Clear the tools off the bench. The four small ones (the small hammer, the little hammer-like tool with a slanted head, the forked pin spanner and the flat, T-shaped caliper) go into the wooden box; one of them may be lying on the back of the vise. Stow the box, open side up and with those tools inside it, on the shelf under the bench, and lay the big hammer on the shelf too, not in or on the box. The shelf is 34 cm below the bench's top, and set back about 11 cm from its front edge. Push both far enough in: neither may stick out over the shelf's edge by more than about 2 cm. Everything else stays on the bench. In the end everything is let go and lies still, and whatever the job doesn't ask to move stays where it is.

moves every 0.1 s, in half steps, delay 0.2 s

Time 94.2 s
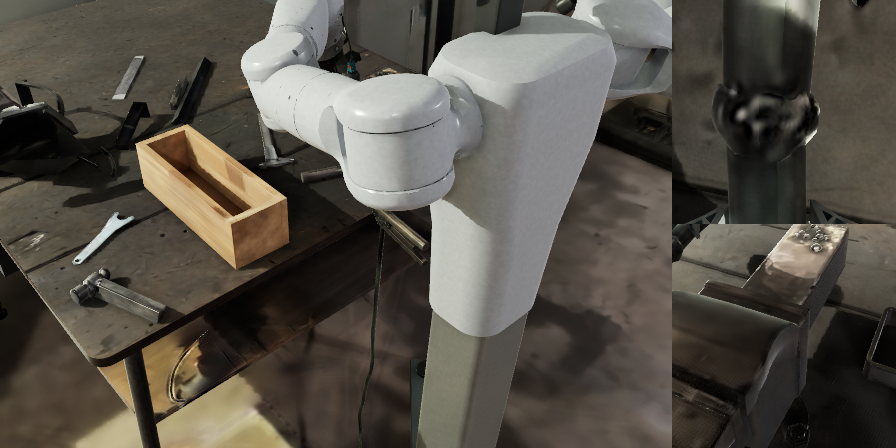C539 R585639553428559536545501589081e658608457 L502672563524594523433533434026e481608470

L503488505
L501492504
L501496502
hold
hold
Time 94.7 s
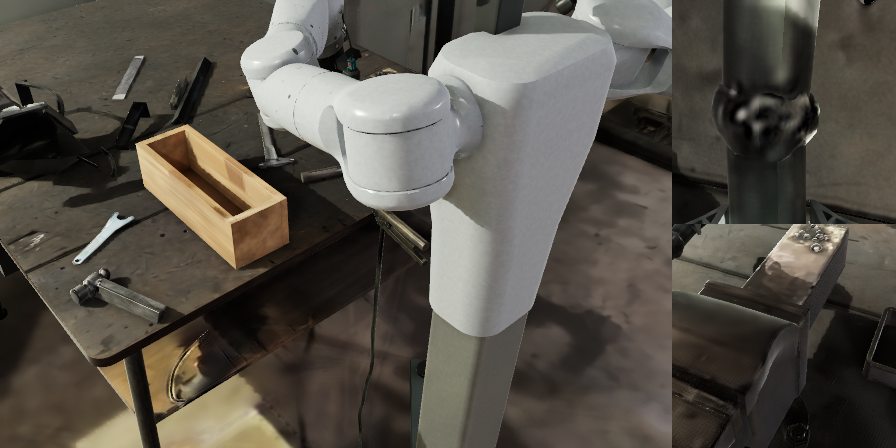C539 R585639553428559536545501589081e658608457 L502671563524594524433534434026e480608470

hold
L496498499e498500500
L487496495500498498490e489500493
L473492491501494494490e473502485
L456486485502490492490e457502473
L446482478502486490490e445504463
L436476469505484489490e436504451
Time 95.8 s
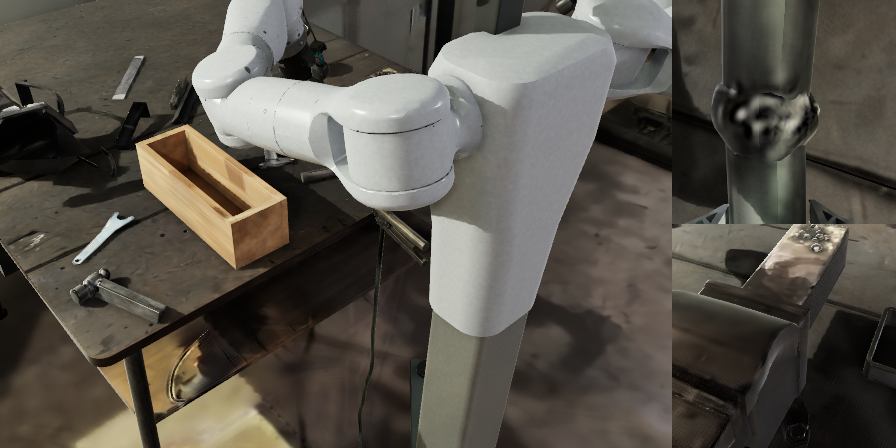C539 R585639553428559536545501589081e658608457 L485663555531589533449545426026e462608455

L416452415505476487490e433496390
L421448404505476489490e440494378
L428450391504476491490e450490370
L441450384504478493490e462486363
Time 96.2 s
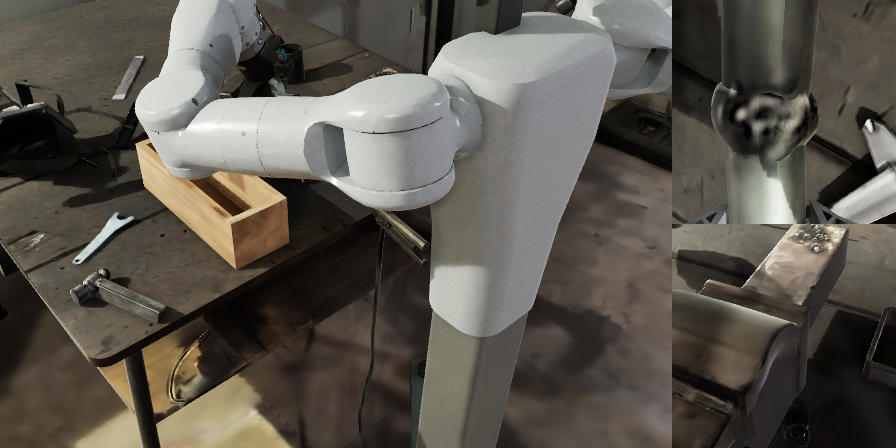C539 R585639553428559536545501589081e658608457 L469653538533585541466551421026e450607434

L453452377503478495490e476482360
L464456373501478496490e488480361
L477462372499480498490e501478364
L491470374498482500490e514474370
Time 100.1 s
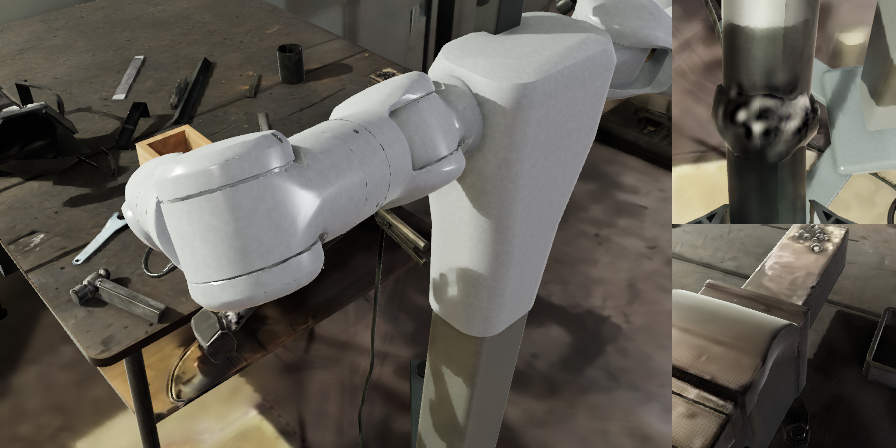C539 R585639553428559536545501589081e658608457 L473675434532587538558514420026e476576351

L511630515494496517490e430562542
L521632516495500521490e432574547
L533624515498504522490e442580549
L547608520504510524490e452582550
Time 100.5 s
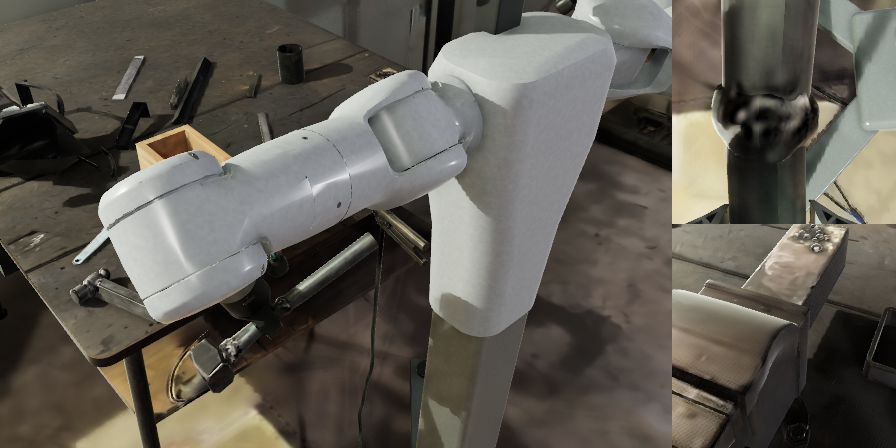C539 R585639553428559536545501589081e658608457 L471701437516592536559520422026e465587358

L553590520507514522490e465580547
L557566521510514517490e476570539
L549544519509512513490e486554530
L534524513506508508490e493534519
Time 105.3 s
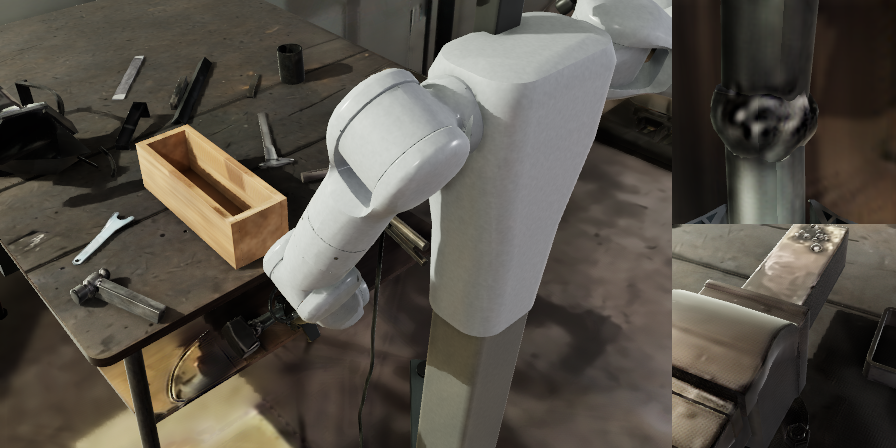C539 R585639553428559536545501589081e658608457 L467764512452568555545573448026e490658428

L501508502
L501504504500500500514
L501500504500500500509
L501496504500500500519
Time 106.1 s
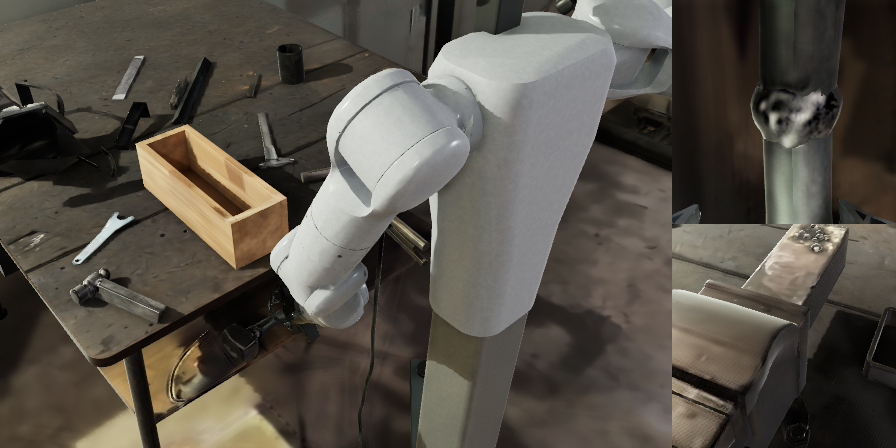C539 R585639553428559536545501589081e658608457 L467765513452568555545573449046e492658430

hold
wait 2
L506492491
L512484485
L515484481
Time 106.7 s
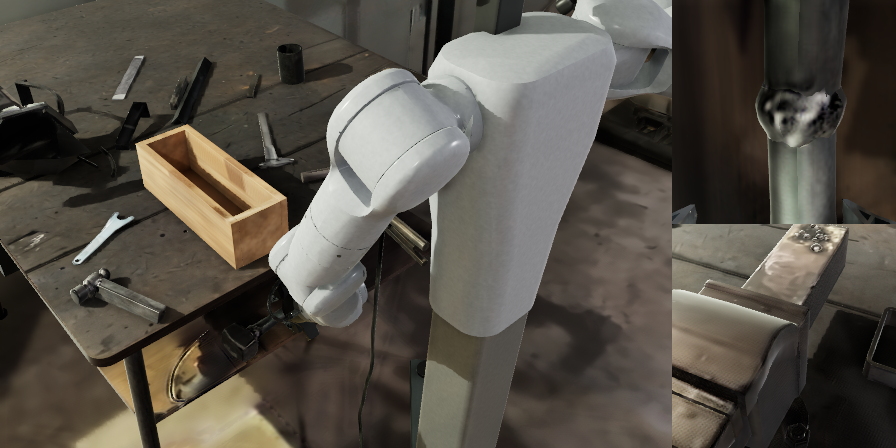C539 R585639553428559536545501589081e658608457 L466764513452568555545573449047e490658429

L520486478
L520486476
L520486476
L518488480
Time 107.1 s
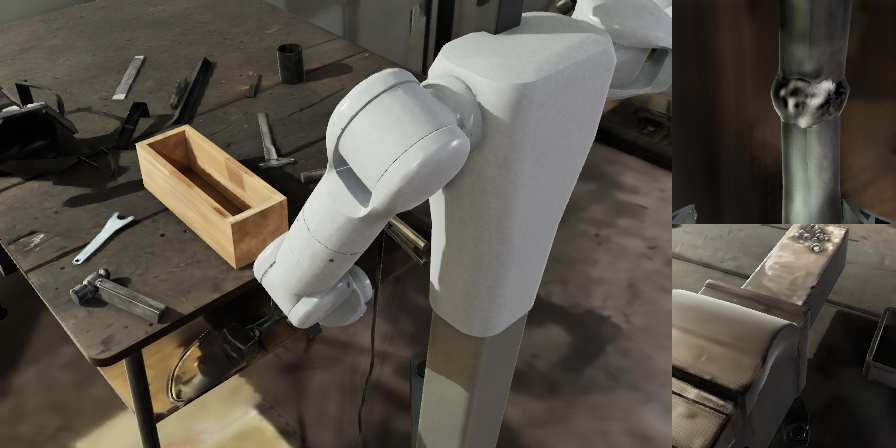C539 R585639553428559536545501589081e658608457 L469759510452568555545573449047e486658424

L512496486
L508502492
L506506493
L506504493
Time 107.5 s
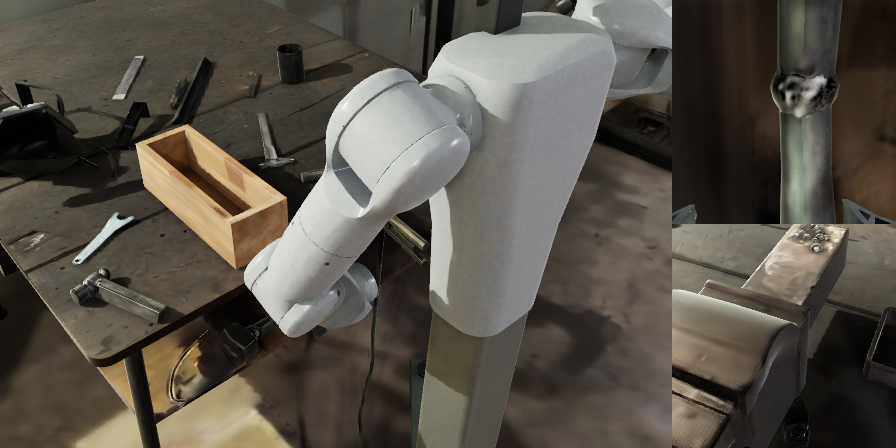C539 R585639553428559536545501589081e658608457 L470757508452568555545573449047e484658420

L506504493
L506506493
L503504497
hold
hold
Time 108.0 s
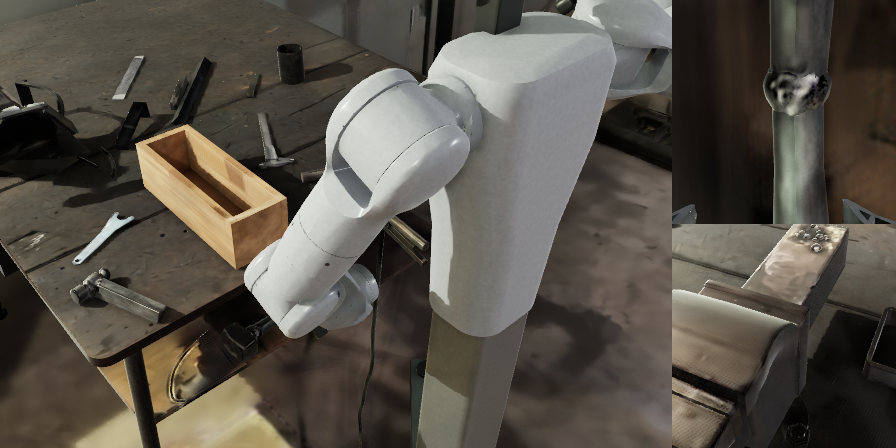C539 R585639553428559536545501589081e658608457 L471758507452568555545573449047e484658420

hold
R498500501500498498500e501498504
R489500501501492494500e505494520
R477502502503482488500e508490543
R466504506502474482500e510484566
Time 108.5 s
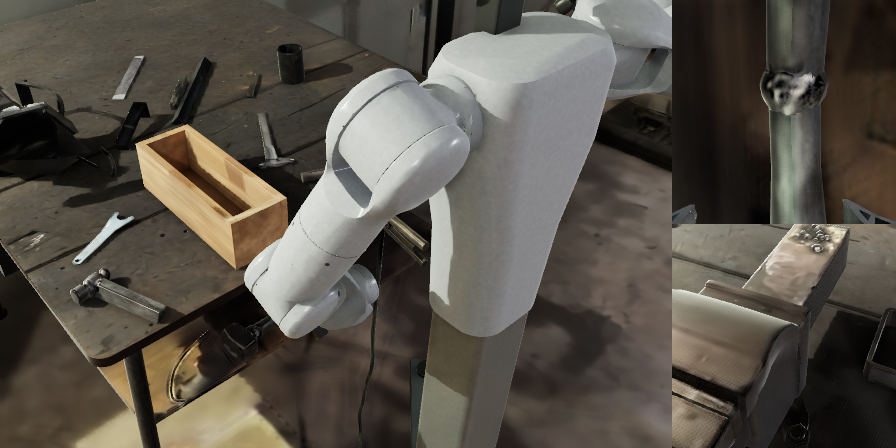C539 R584639553428560535543499590081e659607460 L471758507452568555545573449047e484658420

R453502507503468478500e509478587
R443502506506462477500e504474600
R435502504508456475500e496472613
R427502504509454471500e486472622
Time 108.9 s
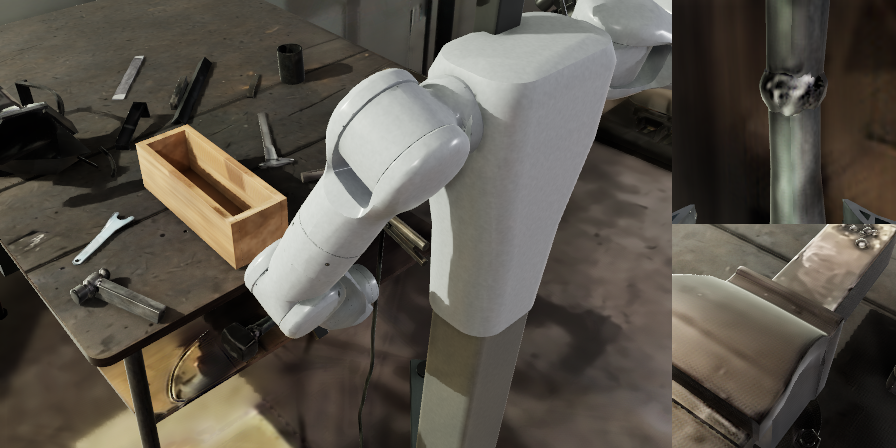C539 R576640554431569522523492597081e659603474 L471758507452568555545573449047e484658420

R419500502509452471500e473472629
R414500497509452473500e459472628
R413500493511452474500e449472621
R412500488510454476500e440476615
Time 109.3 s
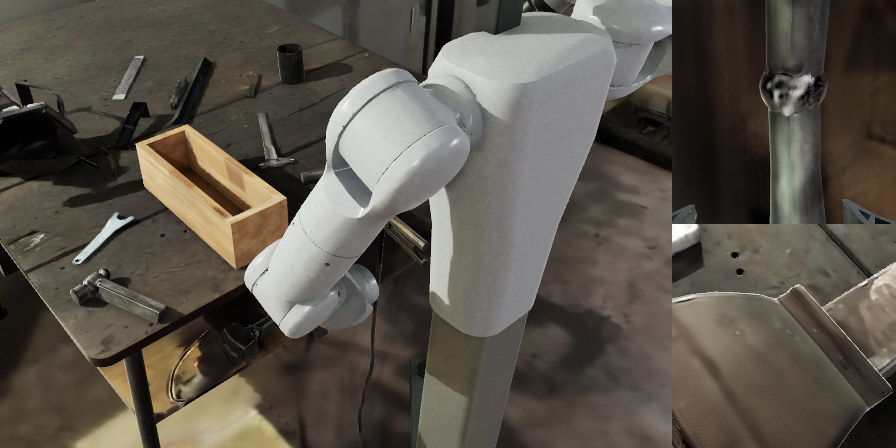C539 R562641554442581506489485598081e655598497 L471758507452568555545573449047e484658420

R413500484509458480500e433480603
R418500481509462482500e432484590
R427498479508468484500e434486574
R438498482507474487500e442490558
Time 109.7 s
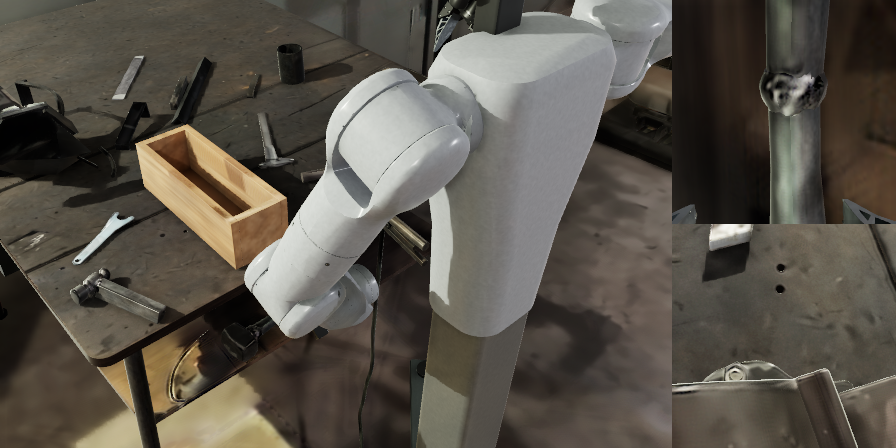C539 R547641552455589497459482590081e644594516 L471758507452568555545573449047e484658420

R452496486506480493500e457494541
R472500489503488497500e474498522
R487500495e489498510
hold
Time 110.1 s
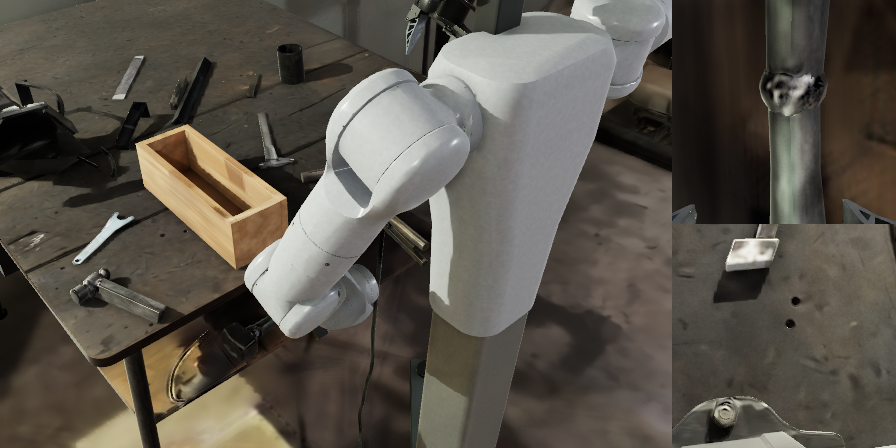C539 R537640549461592495446481582081e635592525 L471758507452568555545573449047e484658420

hold
hold
hold
R496502501e495500503
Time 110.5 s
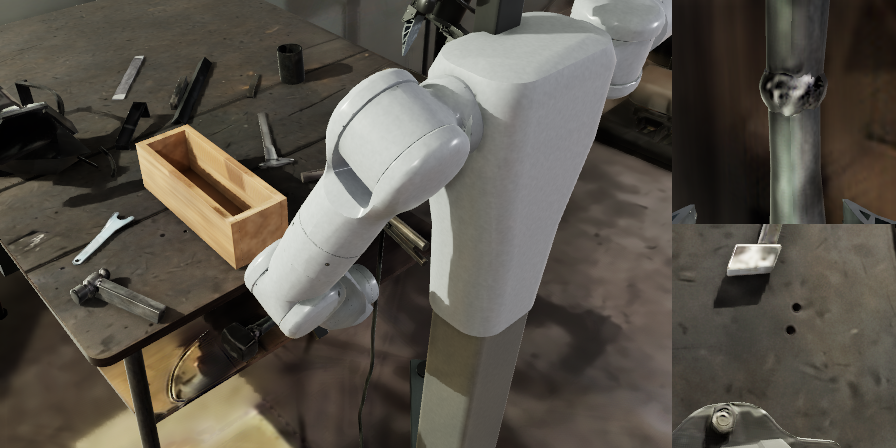C539 R537640549461592495446481582081e634592527 L471758507452568555545573449047e484658420

R486508505500496498500e485498511
R471516507503488497500e469496523
R456524510505482495500e450494533
R442530510506478493500e434492541
R429538511507476489500e416490545
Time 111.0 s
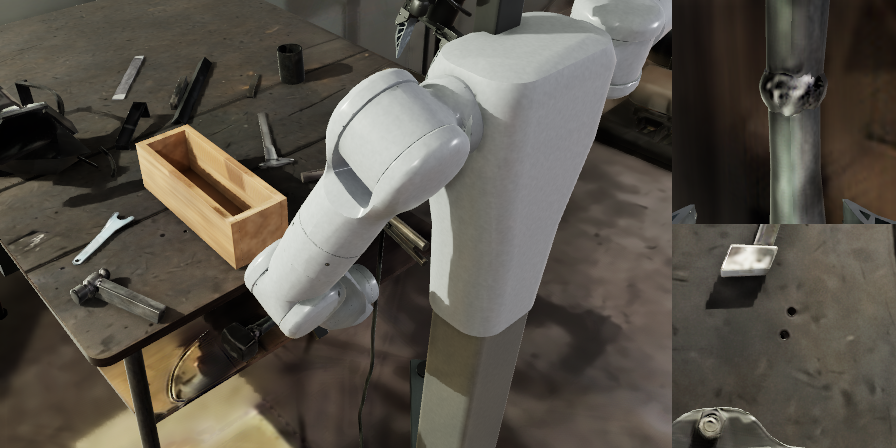C539 R532643550463593494440481578081e628592530 L471758507452568555545573449047e484658420

R419544509509472488500e402488545
R412550505514466487500e388488542
R407554501516462485500e378486533
R404554496517462484500e368486524
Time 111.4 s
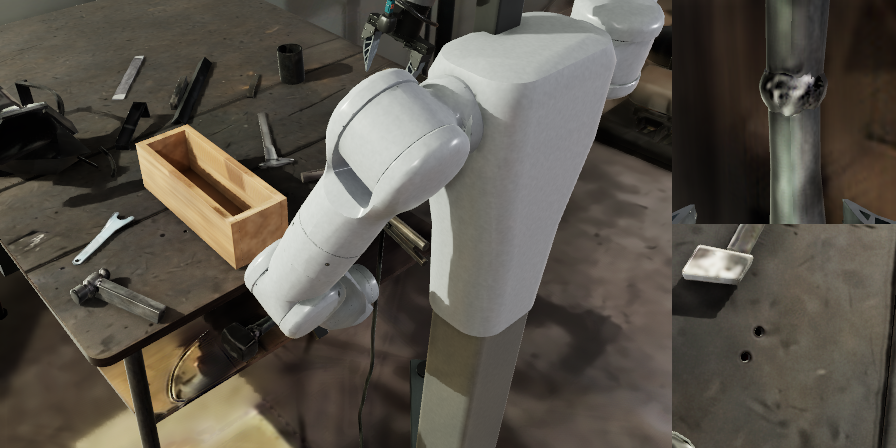C539 R518652553472596494425482563081e610590538 L471758507452568555545573449047e484658420

R403554494521460483500e361486512
R402552490523458481500e358486499
R404548486525458482500e359486487
R404540486527458482500e364488474
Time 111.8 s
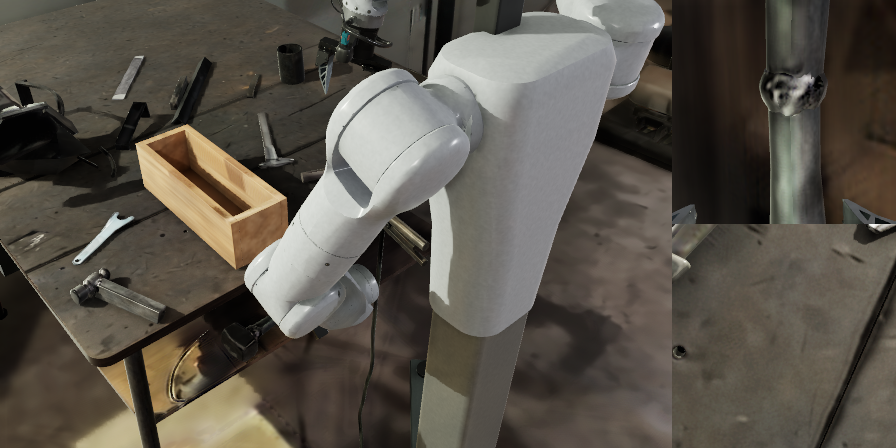C539 R499663553484599501409485538081e585587541 L471758507452568555545573449047e484658420

R409532485527458484500e373490464
R412522482526460486500e383492456
R418514481528464486500e395492451
R425508479526466488500e410494448
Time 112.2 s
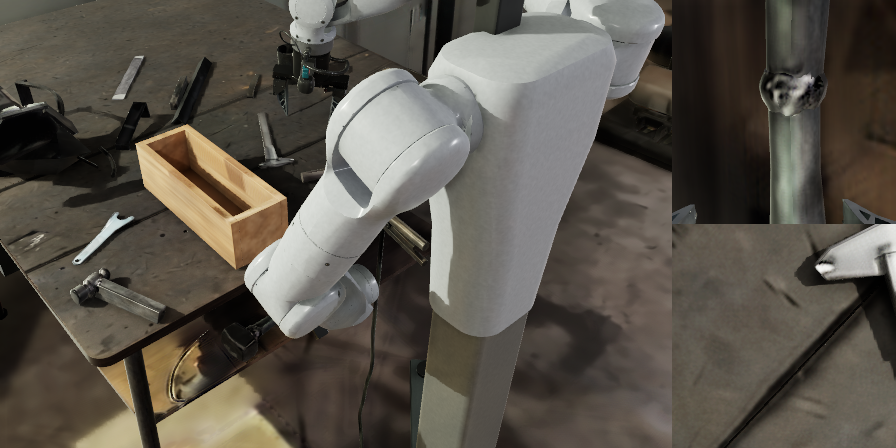C539 R482670551493598516401491508081e561585535 L471758507452568555545573449047e484658420

R433504479523470491500e426496450
R445498482518476494500e442496459
R460496486514482495500e459498467
R475496492509490498500e476498480
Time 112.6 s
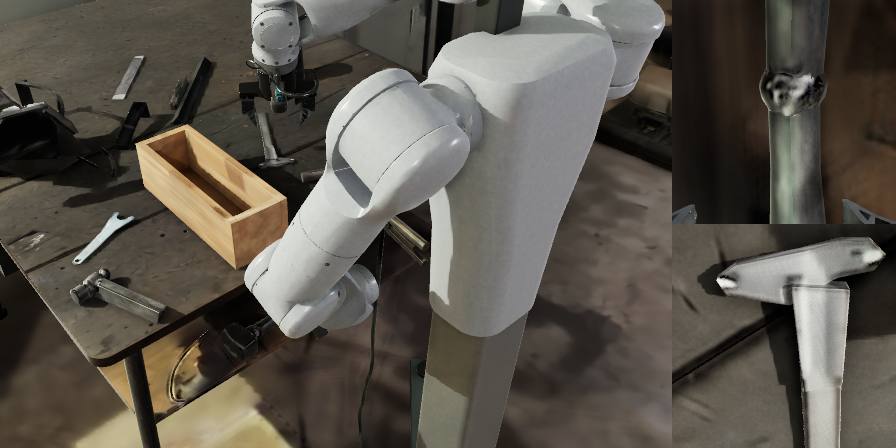C539 R469671548494595530401498487081e546585527 L471758507452568555545573449047e484658420

R488498497504496499500e490500491
hold
hold
hold
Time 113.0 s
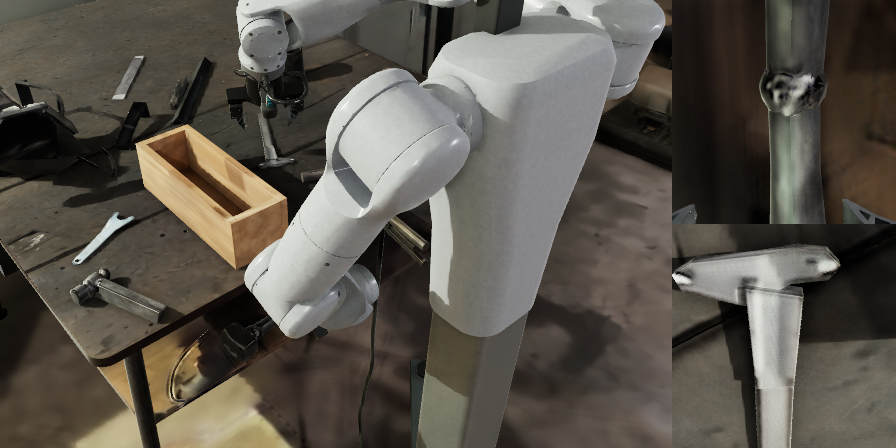C539 R466671547494594533402500483081e542584524 L471758507452568555545573449047e484658420

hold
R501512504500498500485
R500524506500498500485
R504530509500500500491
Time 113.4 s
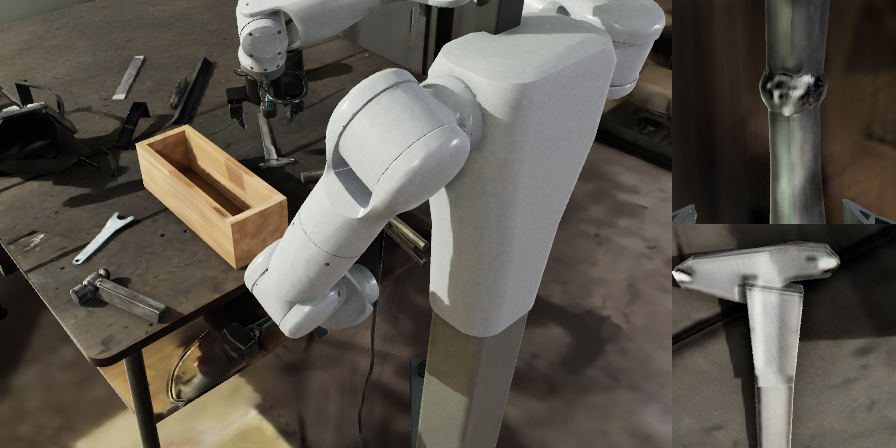C539 R466671547494594533402500482076e542585524 L471758507452568555545573449047e484658420

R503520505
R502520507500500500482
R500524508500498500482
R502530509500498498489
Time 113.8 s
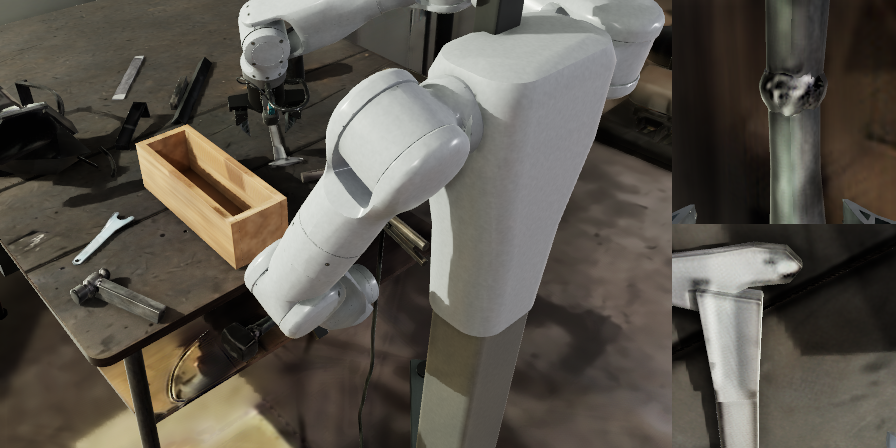C539 R466676548493594533402499482061e542588524 L471758507452568555545573449047e484658420

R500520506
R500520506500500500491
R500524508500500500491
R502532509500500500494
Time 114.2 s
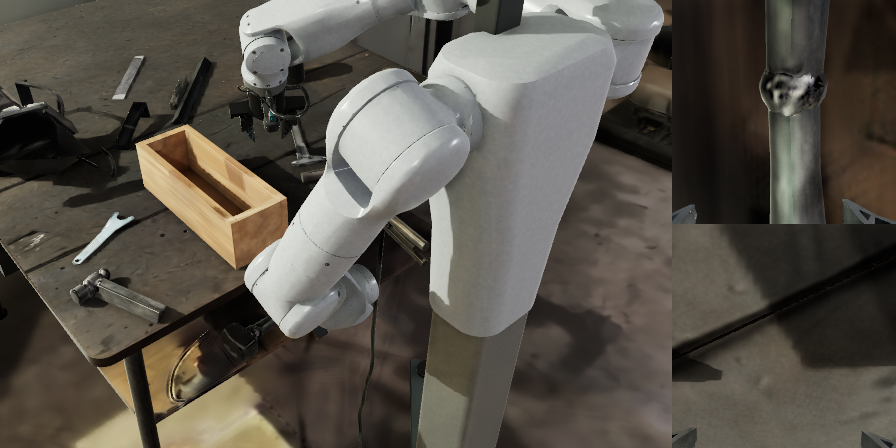C539 R466680550493594533402500481049e541590523 L471758507452568555545573449047e484658420

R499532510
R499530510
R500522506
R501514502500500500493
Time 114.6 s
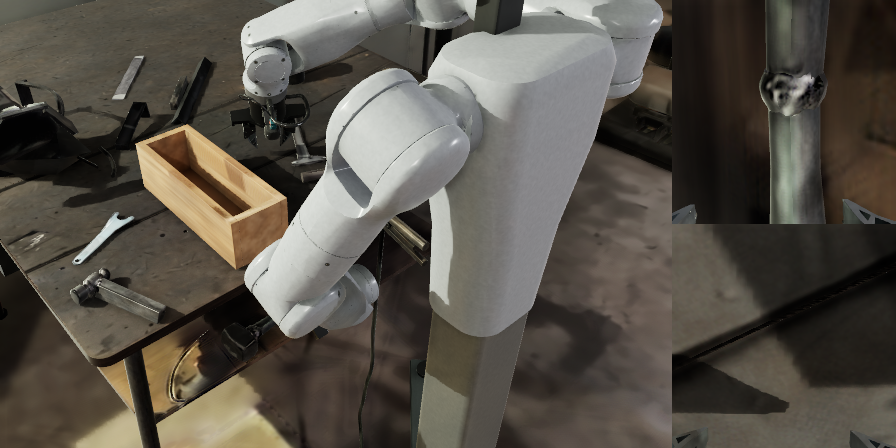C539 R466686552493594533402500481045e540594523 L471758507452568555545573449047e484658420

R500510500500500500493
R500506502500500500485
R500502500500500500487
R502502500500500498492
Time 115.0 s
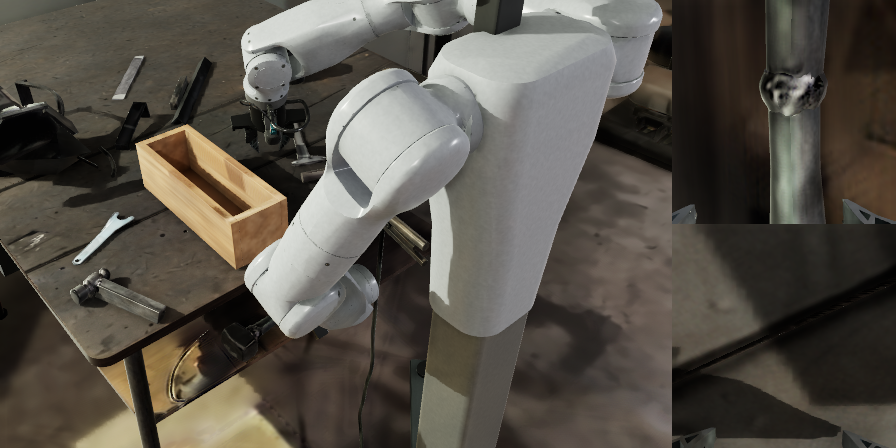C539 R466688552493594533402500481033e540595522 L471758507452568555545573449047e484658420

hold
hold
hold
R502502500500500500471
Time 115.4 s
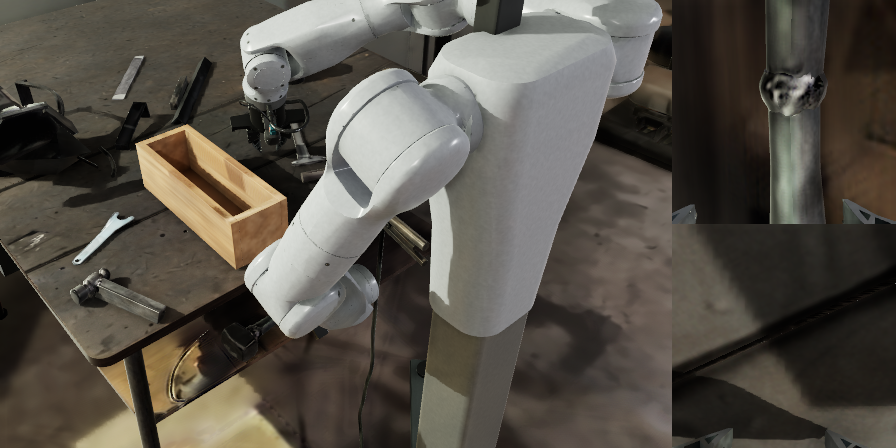C539 R466688552494594533402500481029e539596522 L471758507452568555545573449047e484658420

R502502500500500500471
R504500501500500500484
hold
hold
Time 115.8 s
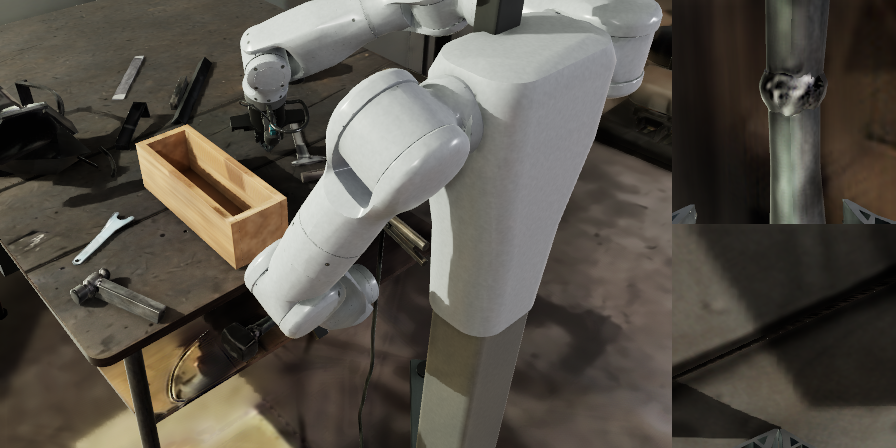C539 R465688552493594534402500480000e540596522 L471758507452568555545573449047e484658420

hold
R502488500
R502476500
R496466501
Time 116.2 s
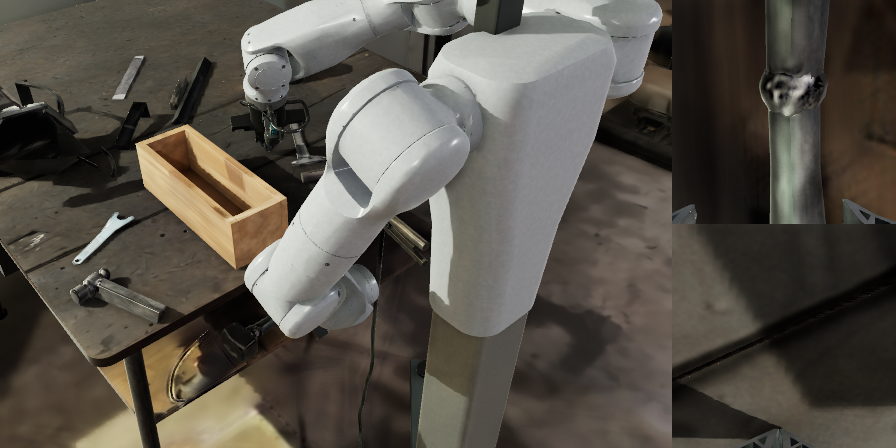C539 R467687552494594533402501480000e540594523 L471758507452568555545573449047e484658420

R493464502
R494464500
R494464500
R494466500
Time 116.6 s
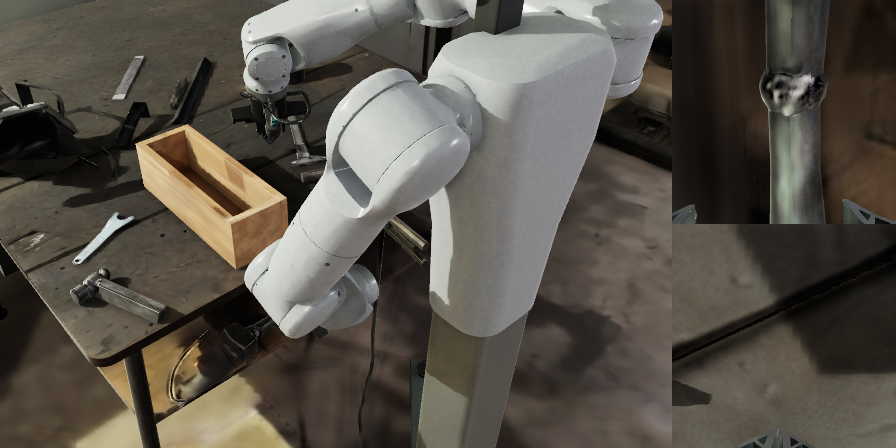C539 R467682552494594533402501481000e541592523 L471758507452568555545573449047e484658420

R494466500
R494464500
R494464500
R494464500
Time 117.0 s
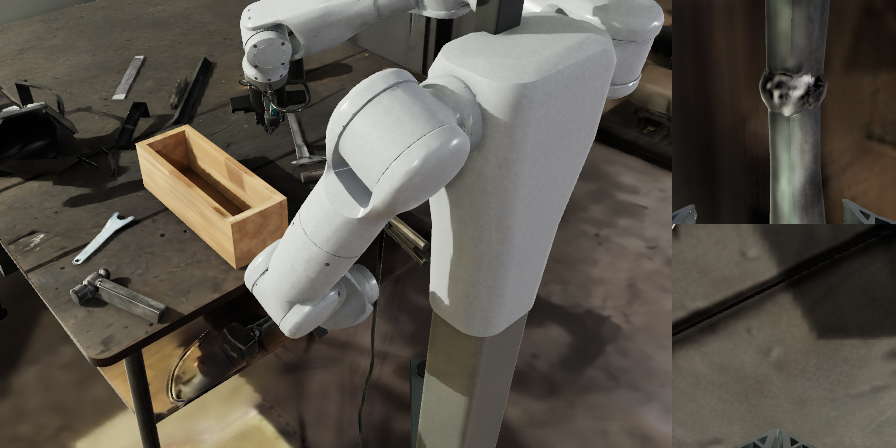C539 R466676552494594533402501481000e542588524 L471758507452568555545573449047e484658420

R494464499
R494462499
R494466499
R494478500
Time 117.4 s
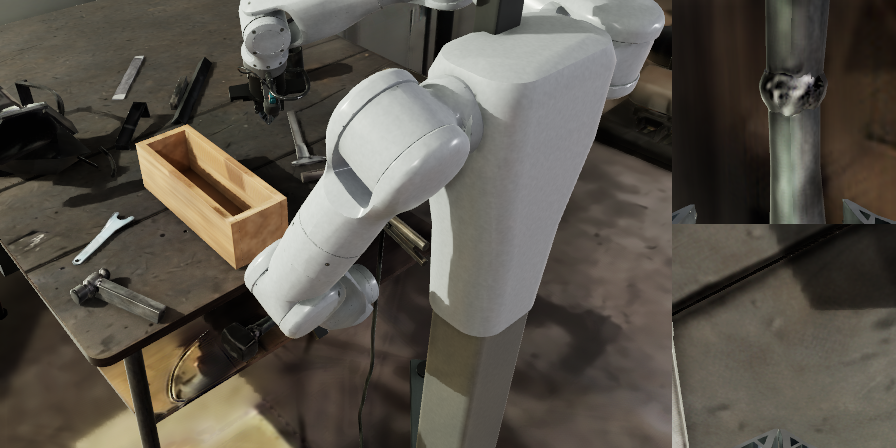C539 R466670552494594533402501481000e543585524 L471758507452568555545573449047e484658420

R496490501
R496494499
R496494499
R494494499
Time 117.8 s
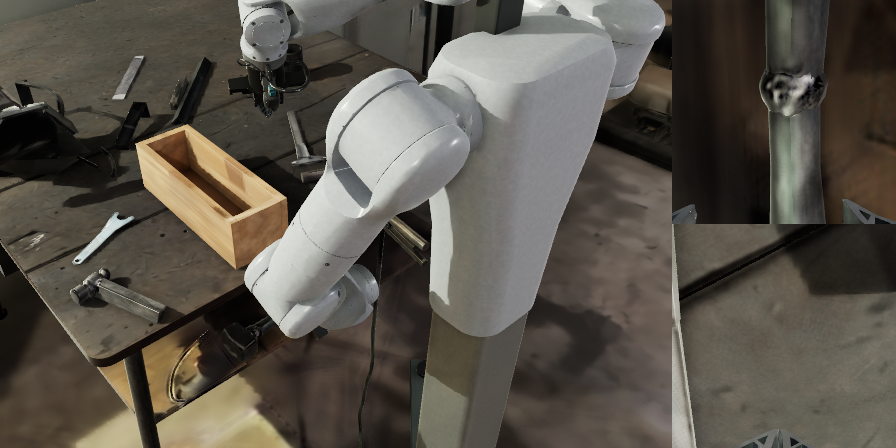C539 R466668552494594533402500481000e543584524 L471758507452568555545573449047e484658420

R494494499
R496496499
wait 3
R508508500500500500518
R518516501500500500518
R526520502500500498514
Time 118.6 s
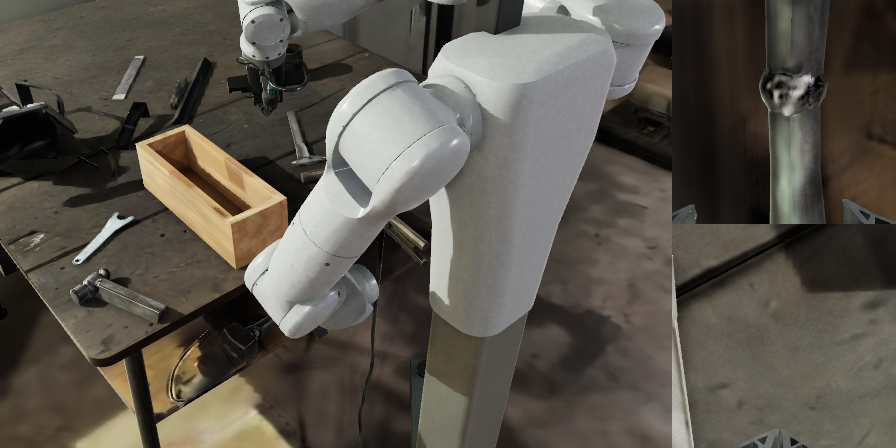C539 R466668552493594533402499480004e544584525 L471758507452568555545573449047e484658420

R526520504
R526520504
R526518504
R526520502500502500519
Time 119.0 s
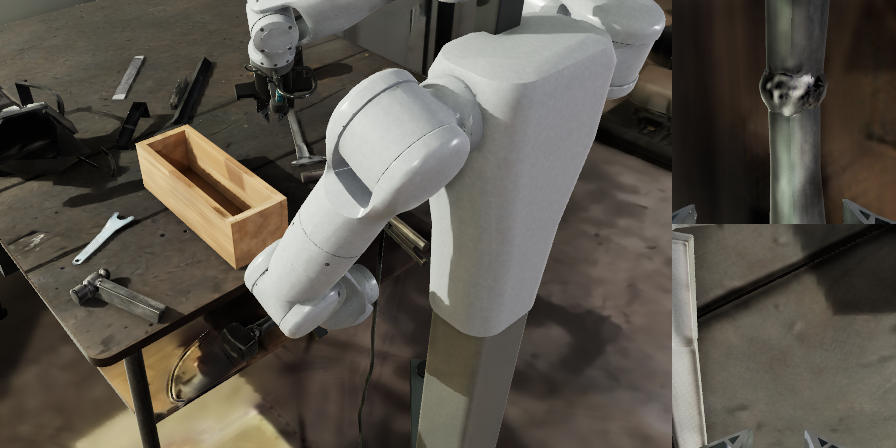C539 R470672552493594533402500480016e546584527 L471758507452568555545573449047e484658420

R526520504500502500519
R526520502500500500511
R526522502
R528522503
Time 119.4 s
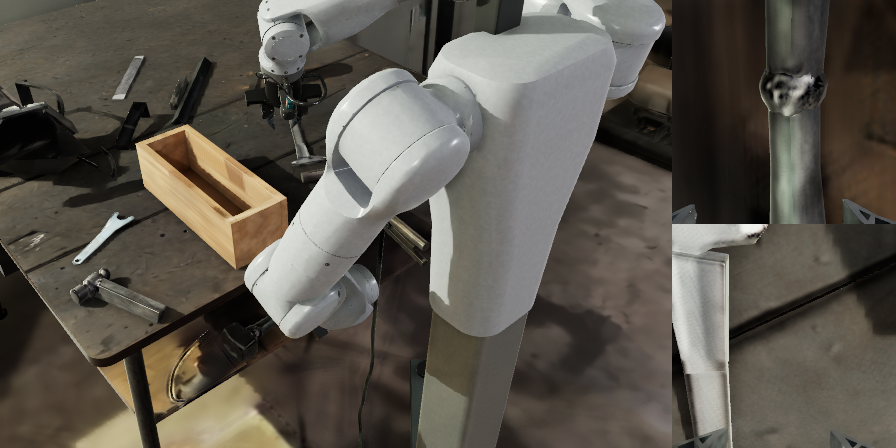C539 R475675552493594533402499480033e550584529 L471758507452568555545573449047e484658420

R526520504
R519524505500502498510
R515528508500502498510
R515532508500500498507
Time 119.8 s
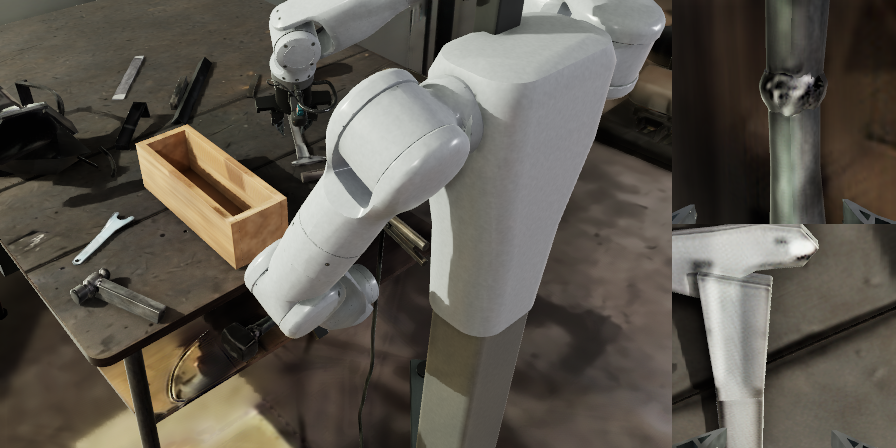C539 R479680552493594533402500481039e552585531 L471758507452568555545573449047e484658420

R512532509
R514532510
R514530510
R511520507
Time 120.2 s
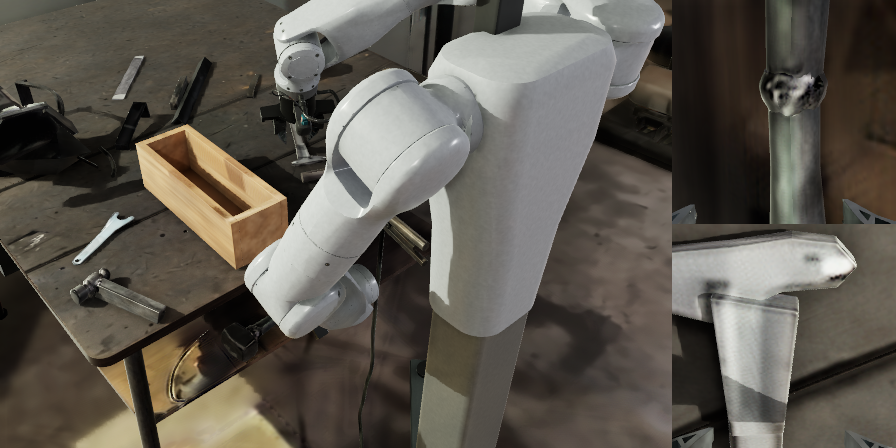C539 R480685553493594534402500480042e552587531 L471758507452568555545573449047e484658420

R505512505500502500496
R503508505
R503506503500500500486
R503504503500500500487
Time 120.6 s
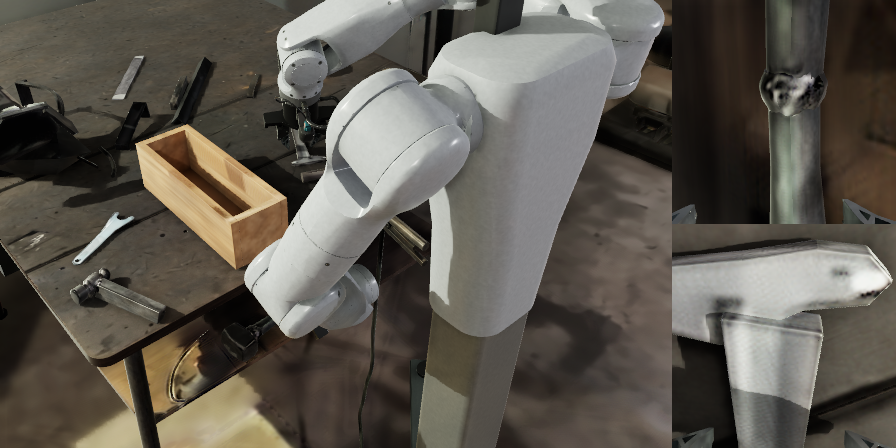C539 R481688554493594533402500481040e552589532 L471758507452568555545573449047e484658420

R503504503500500500492
R503504503
R504502501
hold
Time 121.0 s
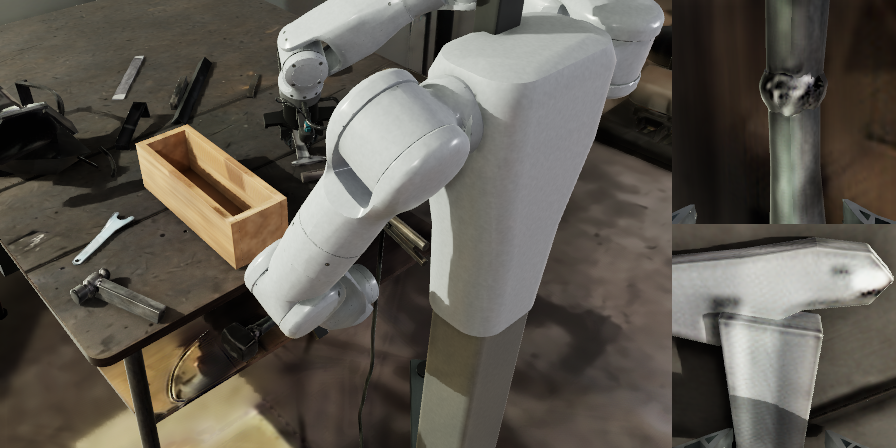C539 R481688554493594533402500481029e553589532 L471758507452568555545573449047e484658420

R502502500500500500471
R502502500500500500471
R502502500500500498480
R502502500500500498480
R500502500500500500480
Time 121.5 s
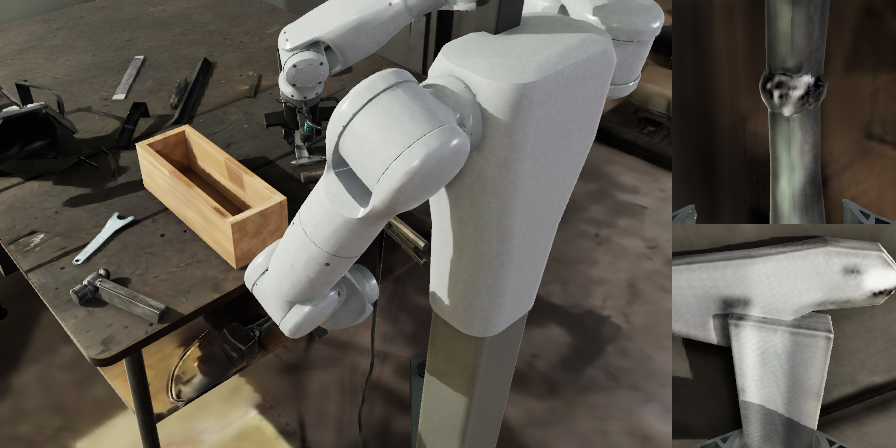C539 R481688554493594534402500481021e553589532 L471758507452568555545573449047e484658420

R500490498
R500478498
R498466501
R493460504
